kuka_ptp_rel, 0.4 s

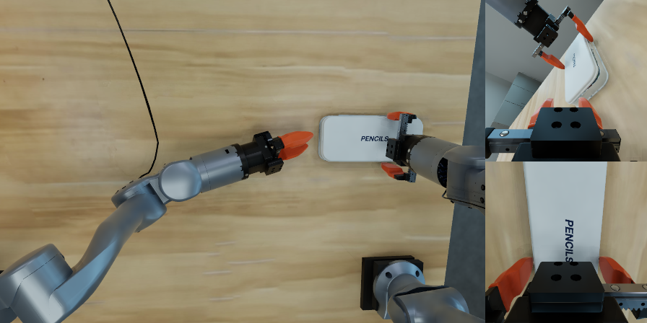R joints 6 104 -48 27 -1 -82, 293 -381 29, 13 0 -99, 99 -2 13, 90. L joints -57 148 -64 -72 -16 62, 294 -205 56, 25 -95 -19, -56 2 -83, 32. Camera 341 -15 734, -12 -11 -99, 0 -99 11

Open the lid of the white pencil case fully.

R: PTP_REL {A1 -0.81, A2 3.19, A3 -6.33, A4 7.71, A5 0.82, A6 -1.43}
R: GRIP(90.6)
L: GRIP(32.0)
